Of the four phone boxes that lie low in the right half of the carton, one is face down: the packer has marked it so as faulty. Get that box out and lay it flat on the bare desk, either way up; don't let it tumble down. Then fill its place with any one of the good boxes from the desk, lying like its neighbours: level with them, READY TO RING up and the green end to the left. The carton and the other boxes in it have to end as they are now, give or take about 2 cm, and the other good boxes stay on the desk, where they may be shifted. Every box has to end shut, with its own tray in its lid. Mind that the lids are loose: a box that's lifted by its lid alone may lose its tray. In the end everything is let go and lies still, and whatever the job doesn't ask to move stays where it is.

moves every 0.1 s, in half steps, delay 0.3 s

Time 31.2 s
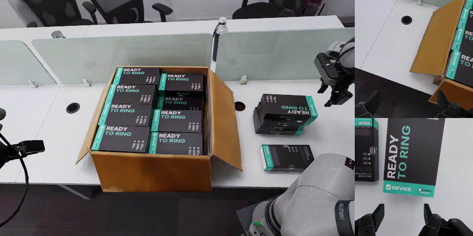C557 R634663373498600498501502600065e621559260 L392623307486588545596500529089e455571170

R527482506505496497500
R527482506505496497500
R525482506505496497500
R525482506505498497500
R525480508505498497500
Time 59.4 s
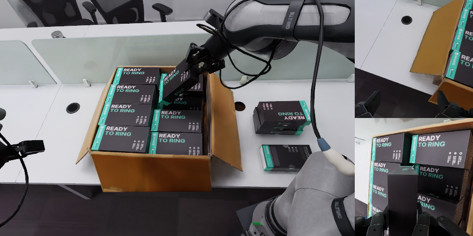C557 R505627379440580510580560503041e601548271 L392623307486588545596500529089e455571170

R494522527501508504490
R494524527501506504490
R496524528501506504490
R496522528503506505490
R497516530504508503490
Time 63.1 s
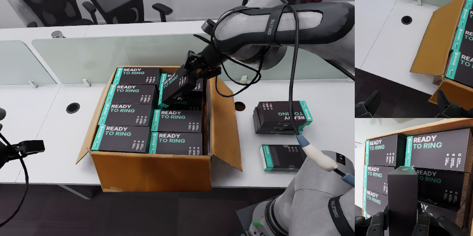C557 R503636382441580511581559501041e597547275 L392623307486588545596500529089e455571170

R495514495499498496490
R497512495
R494514499
R493516503499498494490
R493516505499498494490
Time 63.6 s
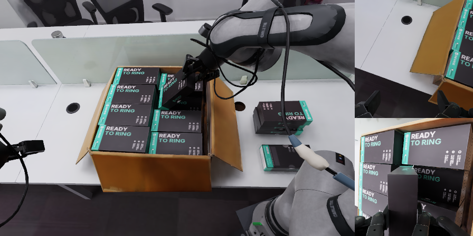C557 R503638381442581510582558501041e595546276 L392623307486588545596500529089e455571170

R495514503
R497510504
R500504502
hold
hold
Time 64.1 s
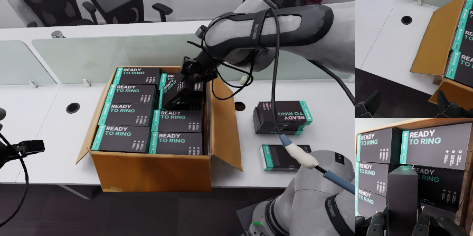C557 R501641382445583509583555502041e592546278 L392623307486588545596500529089e455571170

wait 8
R504508501495502503490
R508516503491504507490
R511526508488506510490
R513532510488506512490
R511536510490504515490
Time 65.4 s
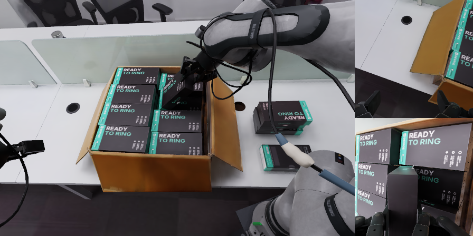C557 R502641382444582509583556500041e591546279 L392623307486588545596500529089e455571170

R509538507494502515490
R507538505495500517490
R506538501497500520490
R505530497498500516490
R503528494500500514490
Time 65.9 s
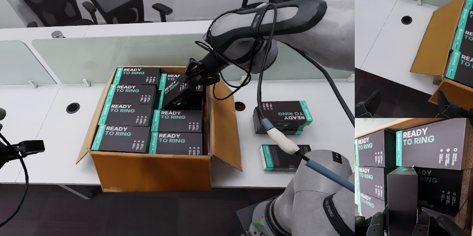C557 R504646385436576506576564494041e590546282 L392623307486588545596500529089e455571170

R501524492500498514490
R499524492500498516490
R501526492500498516490
R504528490500500516490
R504528490500500516490
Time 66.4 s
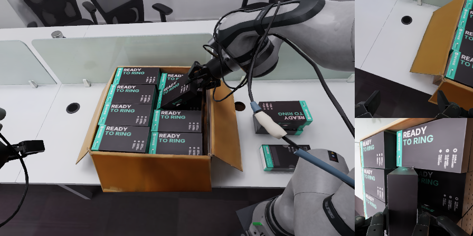C557 R505651385427568507568573494041e589546285 L392623307486588545596500529089e455571170

R502522490500500512490
R502518490499498506490
R499512492
R497510491
R497508491
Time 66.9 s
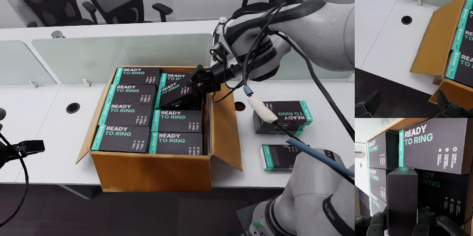C557 R505653385422562507562579495041e588546287 L392623307486588545596500529089e455571170

R497508491
R497508491
R497508491
R497508491
R497508491
R497508491
R497508491
R497506491
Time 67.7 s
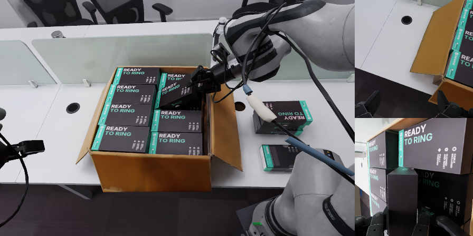C557 R505653385422562507561579495041e588546287 L392623307486588545596500529089e455571170

R497506491
R497506493
R497506493
R497506493
R497506493
R497506493
R497506493
R497506493
R486500496499498494490
R476494498498498488490
R472494500497498479516
R466494499498500473516
R464504500499500467531
R472514508500504464524
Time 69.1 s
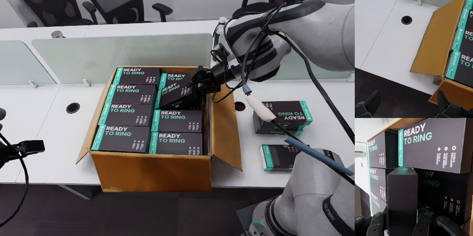C557 R505653385422563506563578494041e587546287 L392623307486588545596500529089e455571170

R494522523502508462527
R509526534502510460517
R518526537504512462515
R524526540504512462505
R524524540506512464505
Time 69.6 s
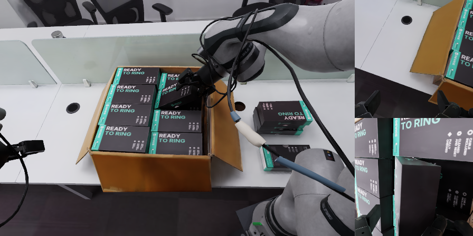C557 R498657380436576500576564496084e581546287 L392623307486588545596500529089e455571170

R526524542505512466500
R524520542507510469500
R522516542507510471500
R520512542508510473500
R516510541508510477500
